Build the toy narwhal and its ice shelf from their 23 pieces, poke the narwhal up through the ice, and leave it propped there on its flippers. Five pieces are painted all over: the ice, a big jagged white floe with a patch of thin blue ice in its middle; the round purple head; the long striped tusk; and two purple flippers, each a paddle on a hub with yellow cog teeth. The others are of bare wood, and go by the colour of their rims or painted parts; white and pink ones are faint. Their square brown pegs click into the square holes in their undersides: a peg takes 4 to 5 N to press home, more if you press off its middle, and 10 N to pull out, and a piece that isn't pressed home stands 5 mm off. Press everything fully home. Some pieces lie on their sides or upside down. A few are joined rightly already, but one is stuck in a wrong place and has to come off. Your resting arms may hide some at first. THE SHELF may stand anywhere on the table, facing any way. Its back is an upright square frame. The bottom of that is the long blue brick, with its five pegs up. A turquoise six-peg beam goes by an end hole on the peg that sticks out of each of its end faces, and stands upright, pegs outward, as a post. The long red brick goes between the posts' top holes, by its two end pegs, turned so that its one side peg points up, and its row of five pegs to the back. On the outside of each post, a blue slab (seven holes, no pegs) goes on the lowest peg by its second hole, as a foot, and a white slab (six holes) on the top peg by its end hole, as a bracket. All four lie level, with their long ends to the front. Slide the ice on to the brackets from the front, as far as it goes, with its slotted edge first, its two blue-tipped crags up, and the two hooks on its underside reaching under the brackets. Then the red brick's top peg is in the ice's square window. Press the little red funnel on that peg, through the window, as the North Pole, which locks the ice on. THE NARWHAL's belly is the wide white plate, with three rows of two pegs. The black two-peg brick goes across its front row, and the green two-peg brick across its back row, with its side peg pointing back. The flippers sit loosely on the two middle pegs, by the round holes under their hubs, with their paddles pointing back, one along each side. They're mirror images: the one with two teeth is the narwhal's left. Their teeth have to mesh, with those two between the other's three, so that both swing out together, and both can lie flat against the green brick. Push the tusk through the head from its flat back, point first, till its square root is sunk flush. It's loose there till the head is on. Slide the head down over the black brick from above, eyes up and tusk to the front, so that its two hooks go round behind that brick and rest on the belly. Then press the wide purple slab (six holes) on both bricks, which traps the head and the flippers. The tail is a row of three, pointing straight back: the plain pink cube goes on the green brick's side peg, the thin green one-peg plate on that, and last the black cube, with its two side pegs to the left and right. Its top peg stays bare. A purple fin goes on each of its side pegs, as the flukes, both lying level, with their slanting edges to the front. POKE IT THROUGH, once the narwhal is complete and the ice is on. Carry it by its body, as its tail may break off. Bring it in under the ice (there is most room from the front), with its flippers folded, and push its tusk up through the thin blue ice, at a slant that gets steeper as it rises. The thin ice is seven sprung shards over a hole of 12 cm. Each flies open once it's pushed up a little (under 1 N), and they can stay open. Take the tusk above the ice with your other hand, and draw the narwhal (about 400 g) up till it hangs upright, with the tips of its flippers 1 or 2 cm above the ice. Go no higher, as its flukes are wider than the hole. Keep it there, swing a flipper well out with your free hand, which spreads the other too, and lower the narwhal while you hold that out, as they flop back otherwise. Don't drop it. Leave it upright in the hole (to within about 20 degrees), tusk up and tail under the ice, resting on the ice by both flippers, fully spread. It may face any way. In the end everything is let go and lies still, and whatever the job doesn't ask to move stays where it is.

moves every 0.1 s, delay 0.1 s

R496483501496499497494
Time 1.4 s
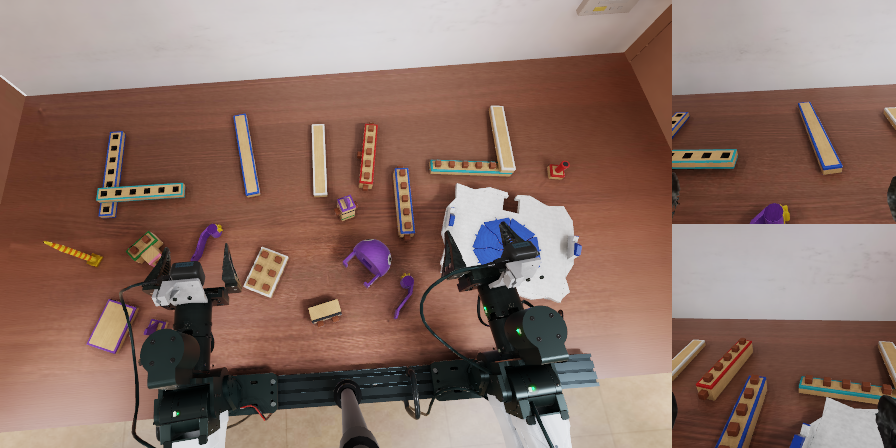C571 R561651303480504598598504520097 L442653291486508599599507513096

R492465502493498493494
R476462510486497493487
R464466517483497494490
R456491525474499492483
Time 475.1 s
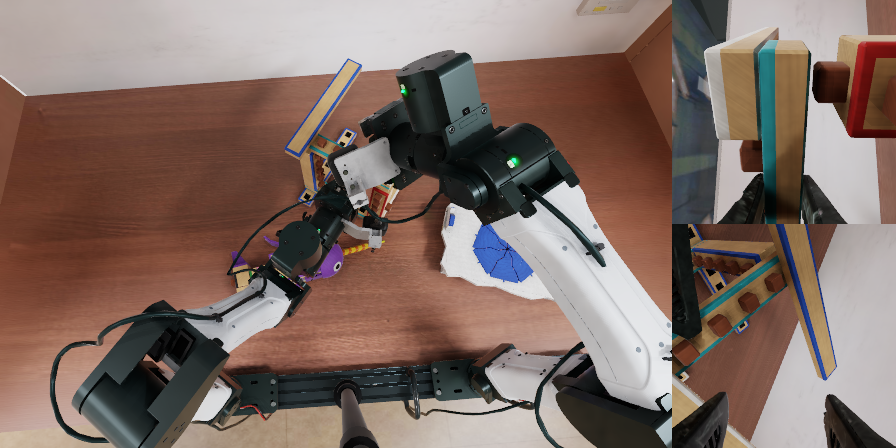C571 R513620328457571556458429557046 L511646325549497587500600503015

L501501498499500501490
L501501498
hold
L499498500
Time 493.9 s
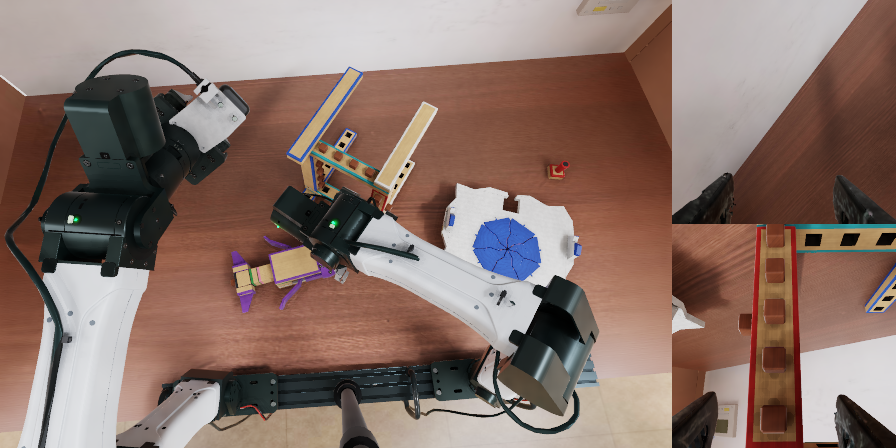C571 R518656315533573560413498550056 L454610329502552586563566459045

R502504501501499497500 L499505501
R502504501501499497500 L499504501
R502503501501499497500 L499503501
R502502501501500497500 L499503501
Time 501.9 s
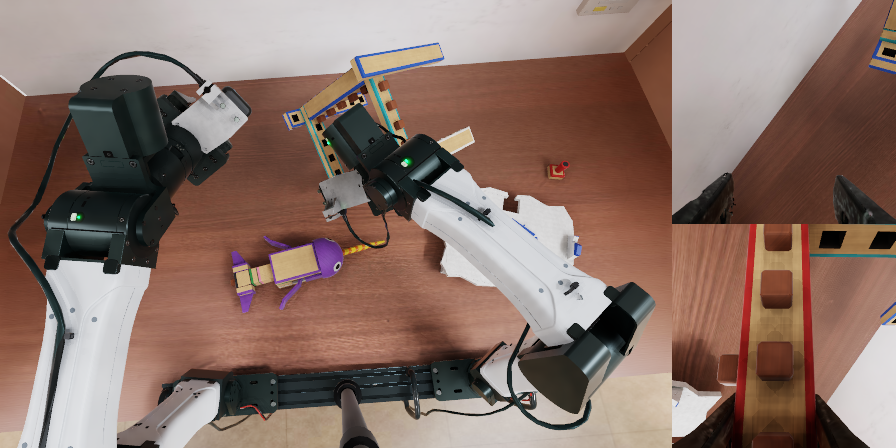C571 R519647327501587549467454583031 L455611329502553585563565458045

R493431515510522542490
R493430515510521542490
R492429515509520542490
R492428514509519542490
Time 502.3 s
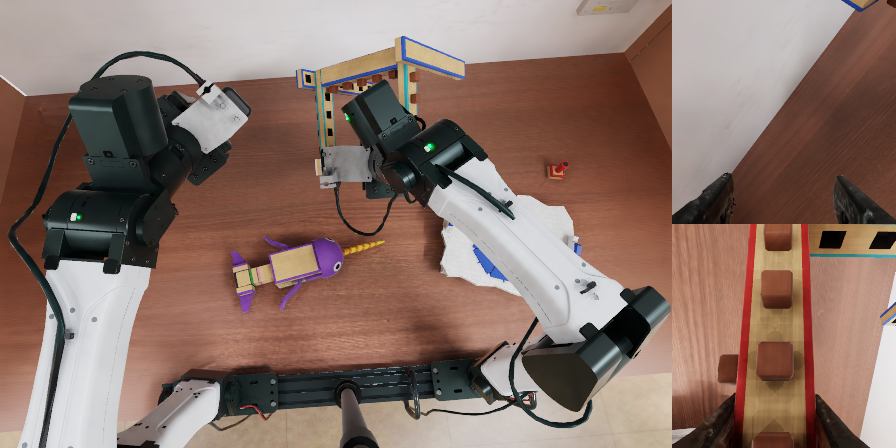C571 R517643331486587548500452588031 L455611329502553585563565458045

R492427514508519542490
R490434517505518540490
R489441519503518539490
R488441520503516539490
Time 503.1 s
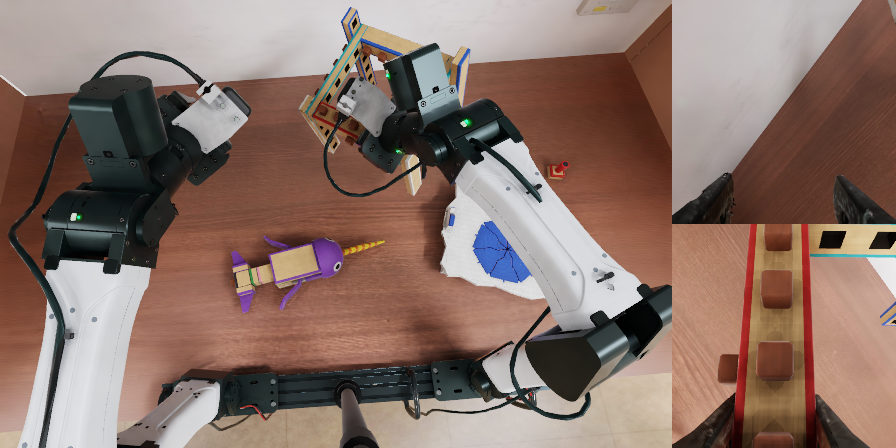C571 R511636341455575548556482581031 L455611329502553585563565458045

R489462513494511536490
R489461514493510536490
R488460514492509536490
R488461514491507536490
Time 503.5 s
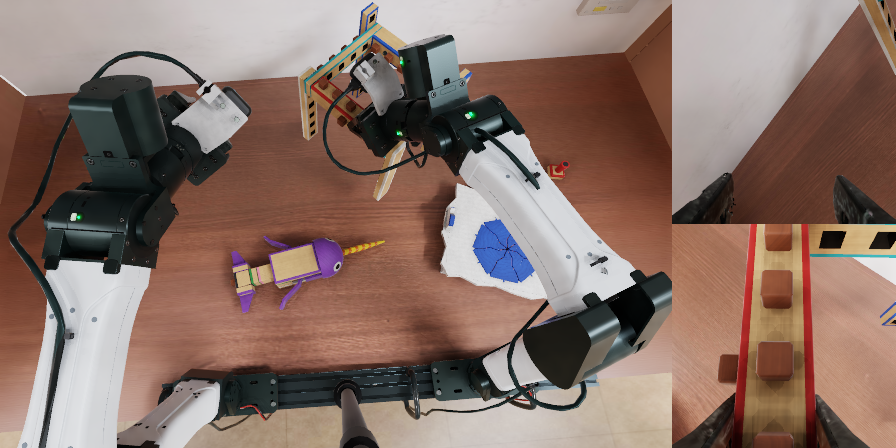C571 R508635347442565548570510571031 L455611329502553585563565458045

R488461513491505536490
R488463513490504536490
R488463512489502536490
R488465511487500535490
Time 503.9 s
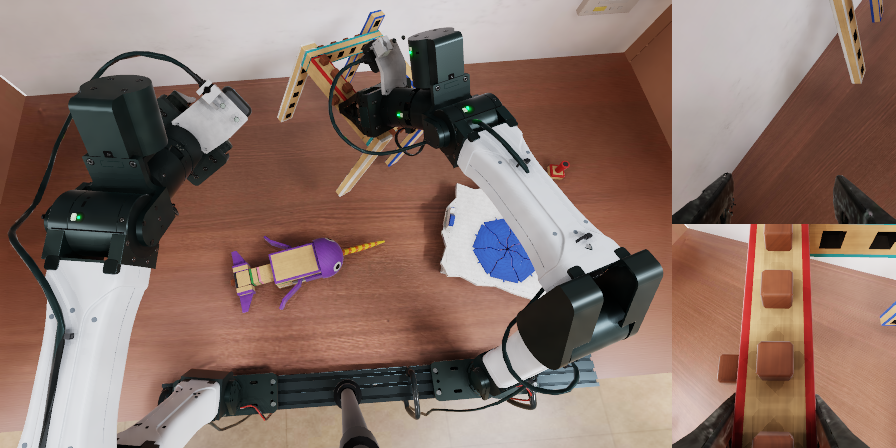C571 R503634354428552547569541560031 L455611329502553585563565458045

R488467510486498535490
R489470509485496534490
R490473508484495534490
R491479505482492532490
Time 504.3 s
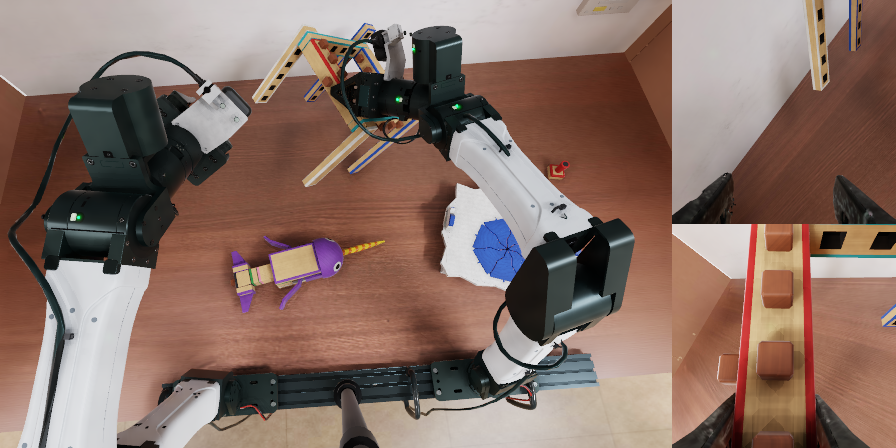C571 R500634362417534544554569548031 L455611329502553585563565458045

R490488501479489531490
R491496497476486529490
R492502494474484527490
R493499492474481524490
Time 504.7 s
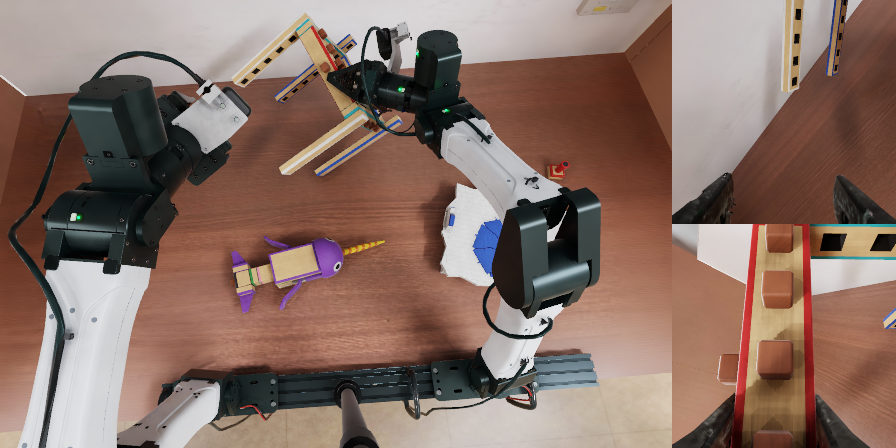C571 R497637368408516536529589536031 L455611329502553585563565458045

R494493492476479522490
R496493490477478519490
R497491489479478515490
R499486487485481511490
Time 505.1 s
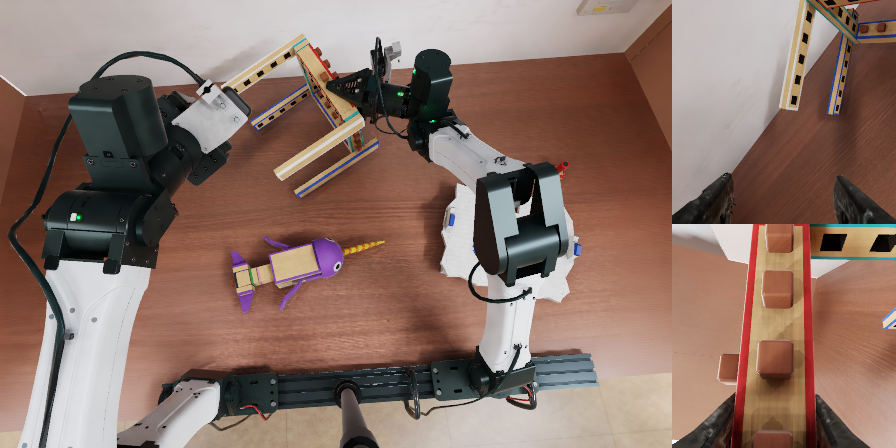C571 R495649369402506520508599510031 L455611329502553585563565458045

R502479490492484508490
R505479491497489506490
R506489490498492503490
R507497492500494502490
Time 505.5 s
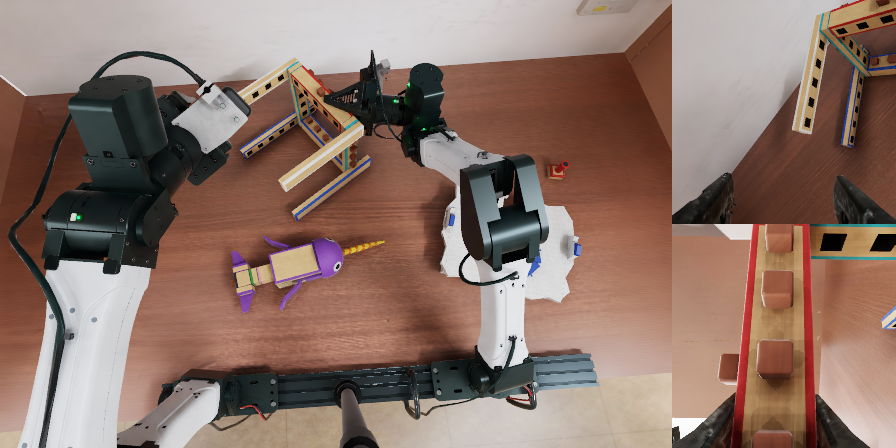C571 R494653367401502511502600498031 L455611329502553585563565458045

R507505493501495502490
R502504494501496501490
R497501495499497500490
R496501495
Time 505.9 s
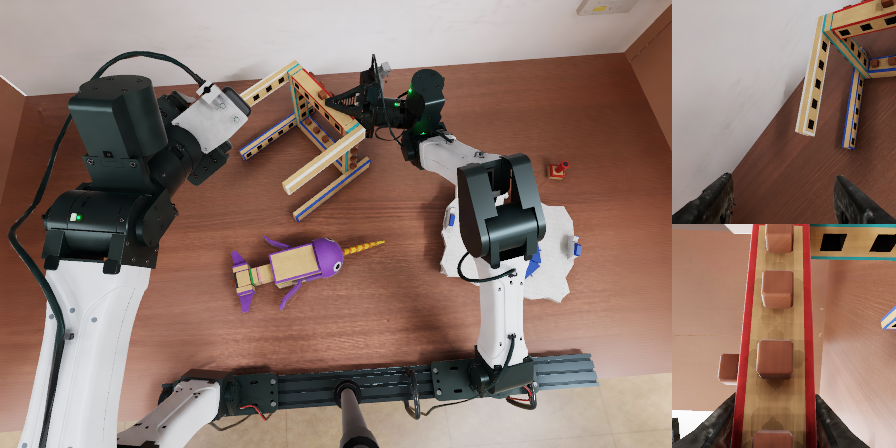C571 R494654366400500509500600500031 L455611329502553585563565458045

R496501495
R496501495
R497500496
R497501496
R496500495
R496501495
R497501495
R497500496
R496501495
R496500495
R496501495
R497501495
R497500496
R496500495
R496500495499498500516
R496501495499498500516
R497500496499498500514
R498498496
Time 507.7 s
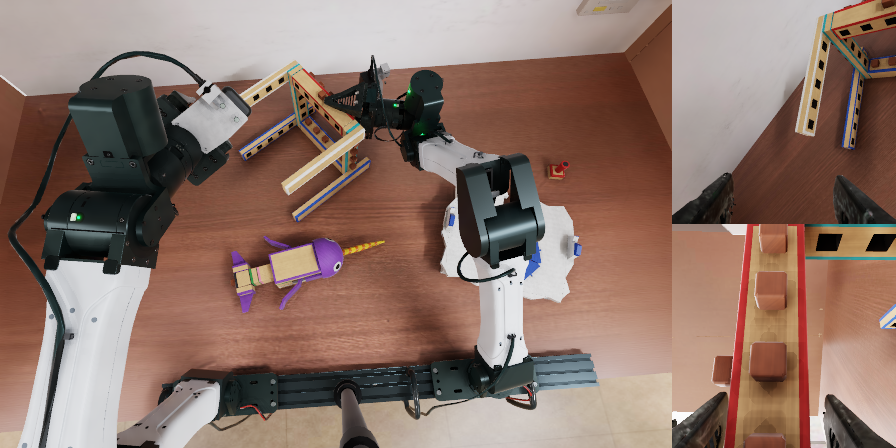C571 R494655366401500510500600499046 L455611329502553585563565458045

R498497495500497500500
R498496495500497500500
R526487492502496500500
R555478489504496500500
R560478488504503498500
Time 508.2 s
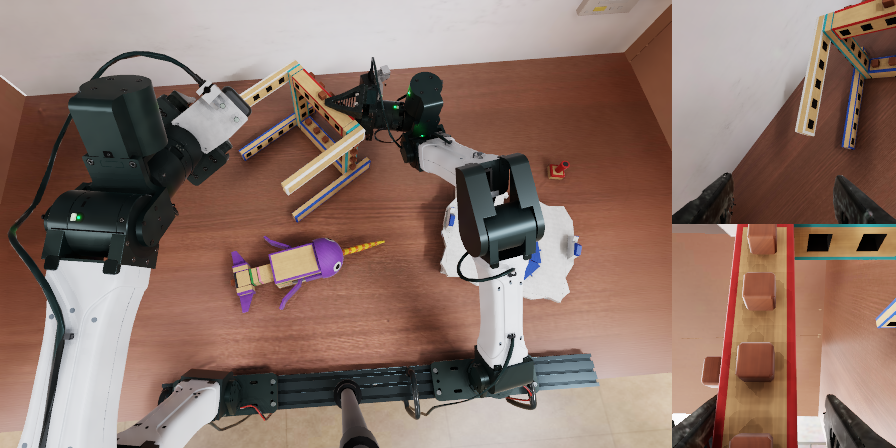C571 R497656365400501510501600499046 L455611329502553585563565458045

R558480490503511496500
R549483481503518491495
R544483473504521486495
R548478468508523478494
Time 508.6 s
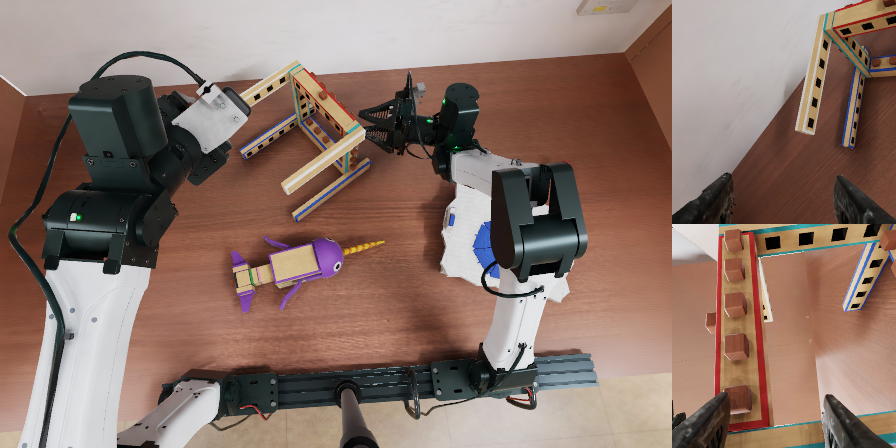C571 R514661358404514524509598480042 L455611329502553585563565458045

R554476470511524471500
R556480471512519464494
R555486473510515460500
R553481480512509457494
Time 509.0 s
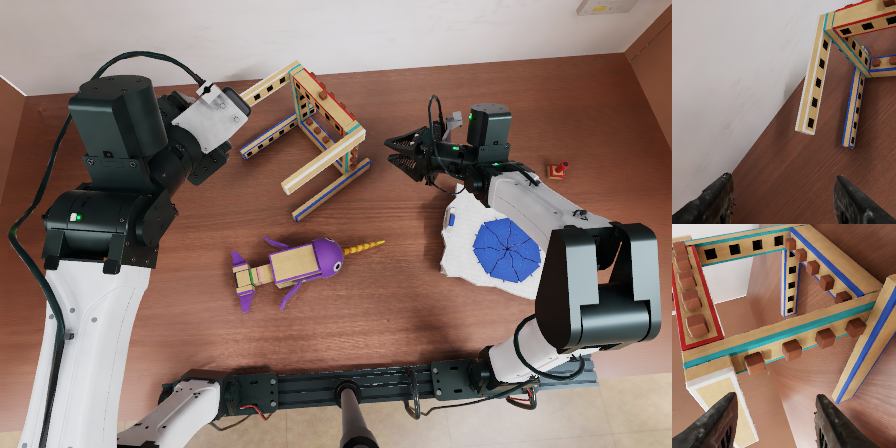C571 R529662344421548539536587466035 L455611329502553585563565458045

R553474486512504456500
R547474487509497456494
R542474487507492457500
R541488483500487459494
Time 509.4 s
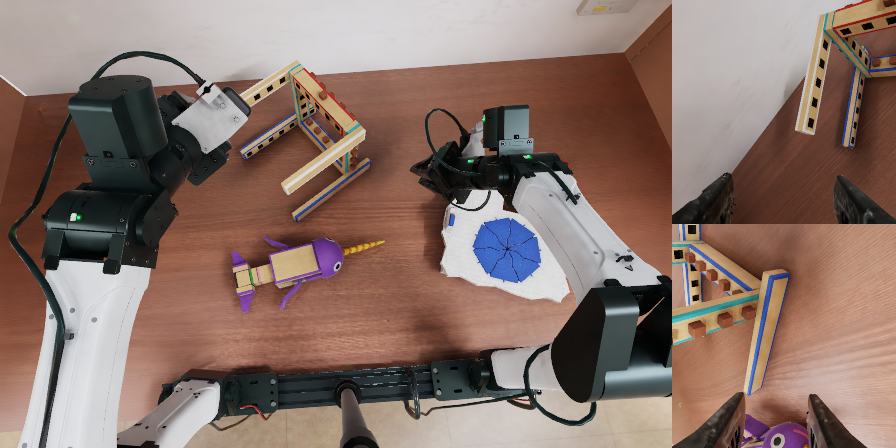C571 R543664333450580532570559460028 L455611329502553585563565458045

R541499481495484460500
R537500485494482465500
R534501486492482468500
R528496490494483475500
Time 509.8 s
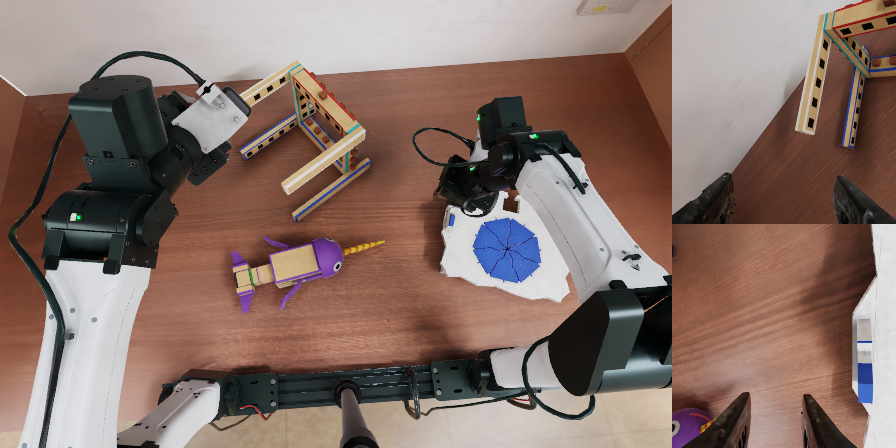C571 R555669322481598511591522466024 L455611329502553585563565458045

R522492494496484480500
R513491498499488487500
R507491501501491491500
R503494501501495496500
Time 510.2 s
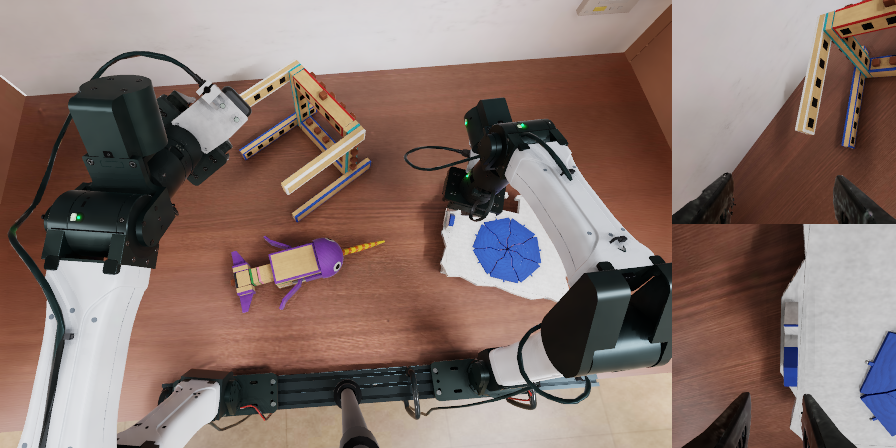C571 R560671319498600502597502477024 L455611329502553585563565458045

R502499498500499498500
R500498499
R499498498501501501500
R498497498
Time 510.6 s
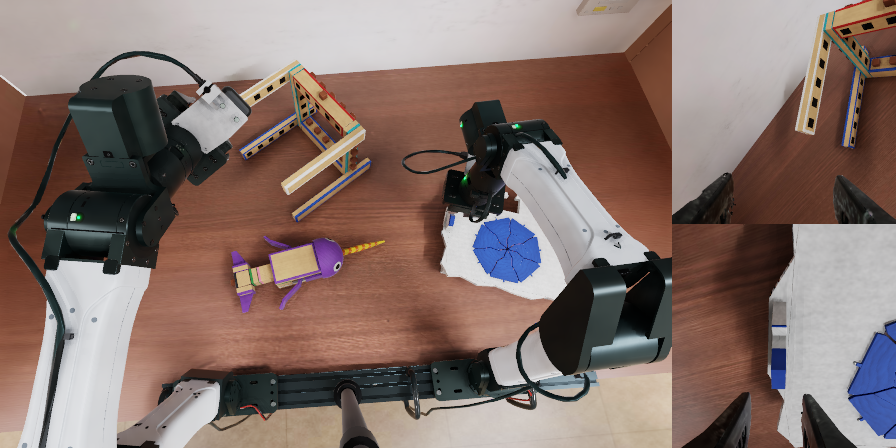C571 R561672318501600500598499478024 L455611329502553585563565458045

R498496499
R498494501
R498494501
R498494501
R498494501
R498494501
R498494501
R498494501
R498494501
R498494501
R499494501
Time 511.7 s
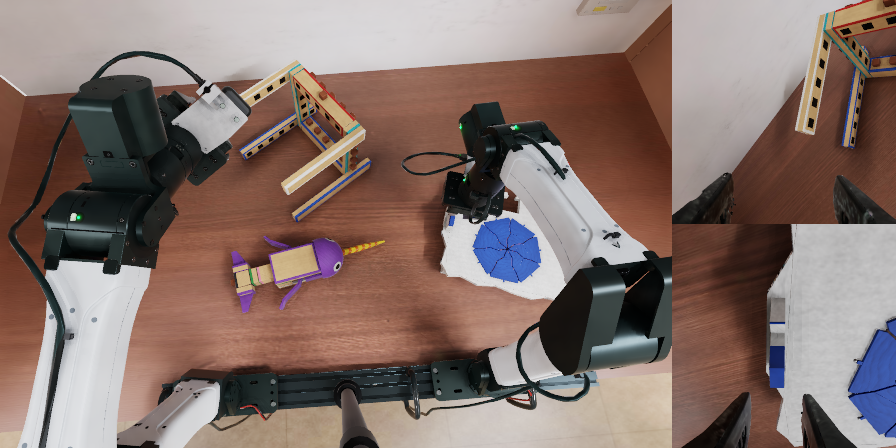C571 R561672318501600500598499478024 L455611329502553585563565458045

R499495501
R500497501
hold
hold
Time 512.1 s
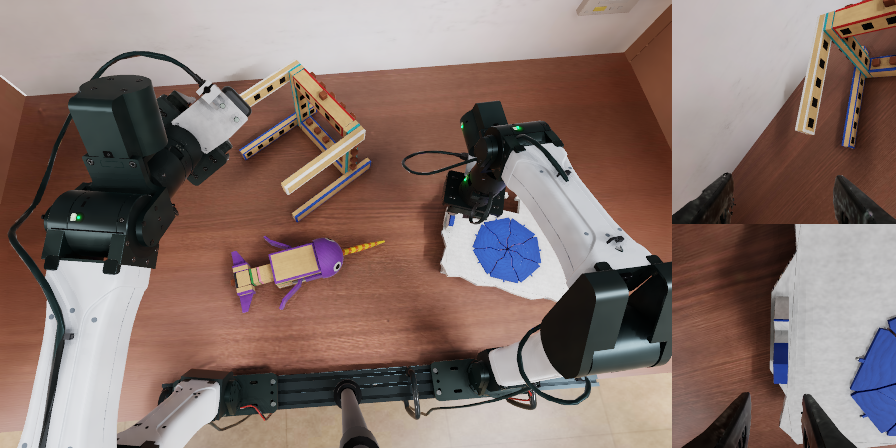C571 R561671318500600501598500478024 L455611329502553585563565458045

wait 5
R500510501
R500519501
R501526498
R502523495497500499500
R501521495497500499500
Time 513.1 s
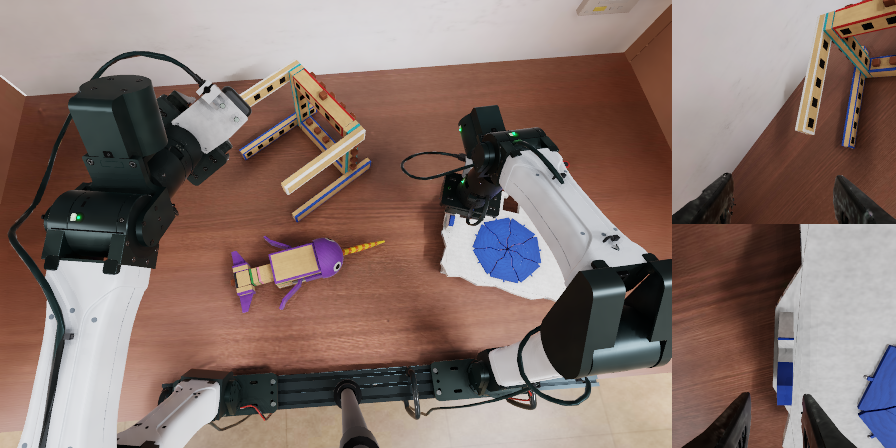C571 R560675319499600504598502478024 L455611329502553585563565458045

R501521496497500499500
R501522495496500499500
R502521495496500499500
R502522495496500499500
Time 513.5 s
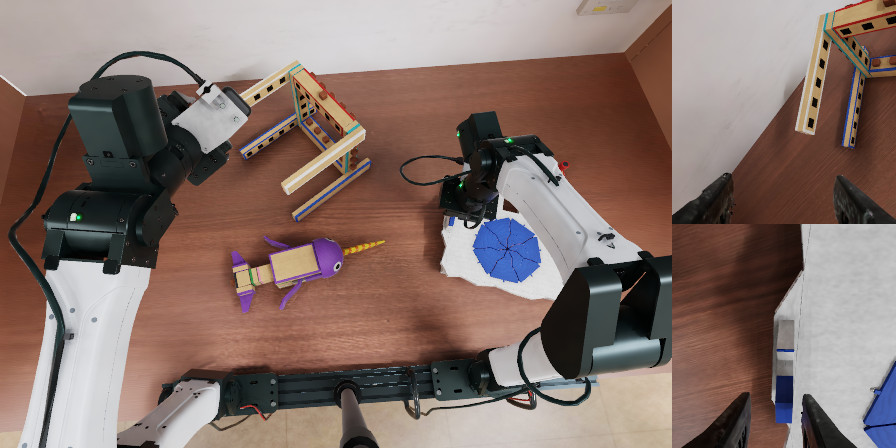C571 R560678319499600506598502478024 L455611329502553585563565458045

R502523494495500499500
R502523494494500499500
R501521494495500499500
R501518494495500499500
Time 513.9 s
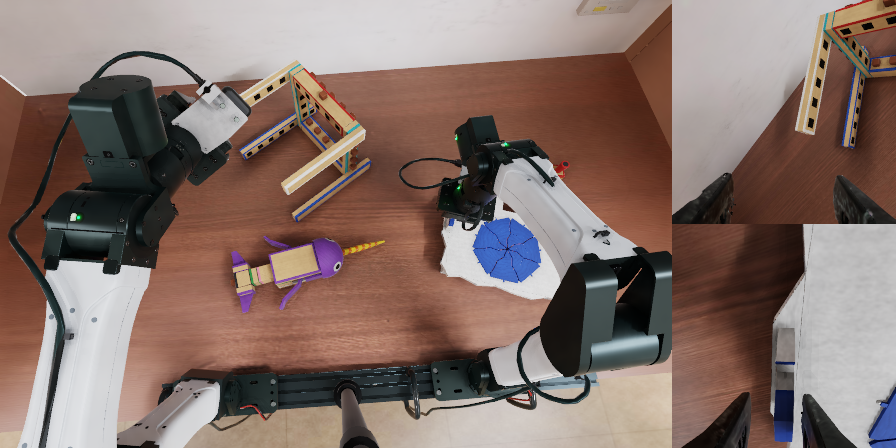C571 R560681319499600506598502478024 L455611329502553585563565458045

R502515494495500499500
R502514494495500499500
R501514494495500499500
R501514494495500499500
R502514494495500499500
R502514494495500499500
R501514494495500499500
R501514494495500499500
R502514494495500499500
R502514494495500499500
R501514494495500499500
R501514494495500499500
R502517494494500499500
R502520493493500499500
R501516494494500499500
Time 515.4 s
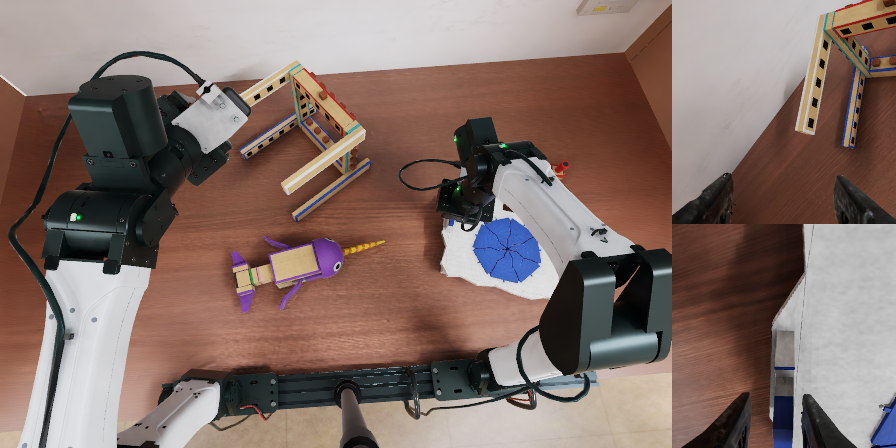C571 R560682319499600504598502478024 L455611329502553585563565458045

R501511495497500499500
R501509495
R501509495497500499500
R502508496497500499500
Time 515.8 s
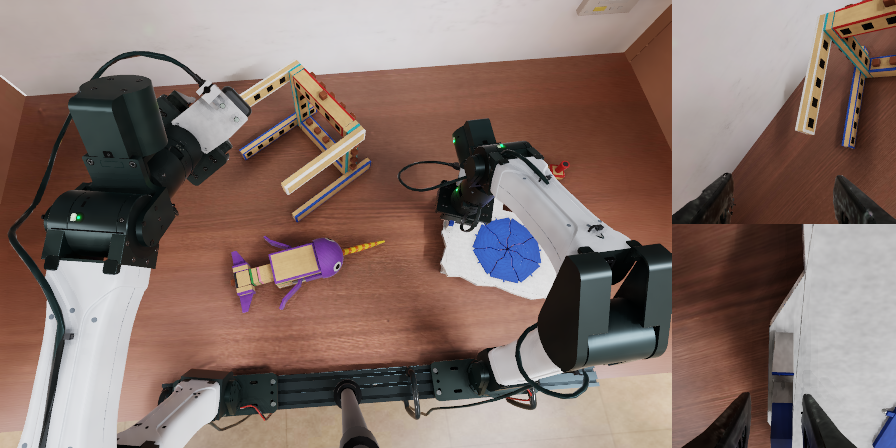C571 R560683319499600504598501478024 L455611329502553585563565458045

R502508496
R502508496
R501508496
R501508496
R502508496
R502508496
R502508496
R501508496
R501508496
R501508496
R502508496
R502508496
R502507497
R501507497
R501507497
R501507497
R502507497
R502507497
R501506497
R501506498
R501505498
R501505498
R501505498
R501505498
R501505498
R501505498
R501504499
